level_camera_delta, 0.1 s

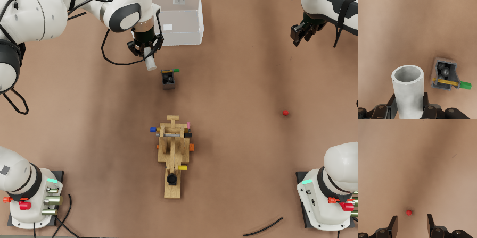R 420 822 683, 1 100 0, 90 -1 43, 44. L -131 954 717, 1 100 -7, 95 1 31, 36. Camera 1154, -1 91 42, 100 1 0

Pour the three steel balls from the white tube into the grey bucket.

R500500500500500500501 L466499516516491504464
